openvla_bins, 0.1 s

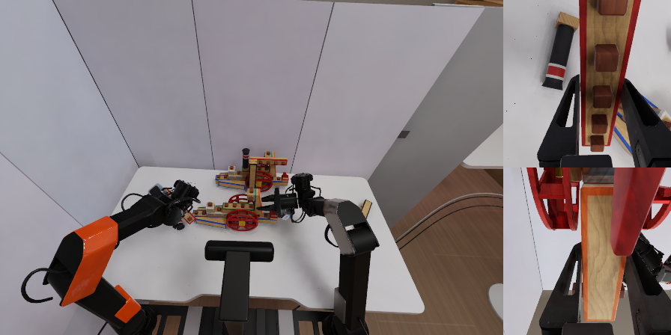R 29 143 808, -98 12 16, -2 71 -70, 31. L -272 143 769, -24 5 97, 71 -67 21, 31. Camera 808, 4 -69 -72

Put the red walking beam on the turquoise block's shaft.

128 128 128 128 128 128 0 134 126 125 139 128 127 0
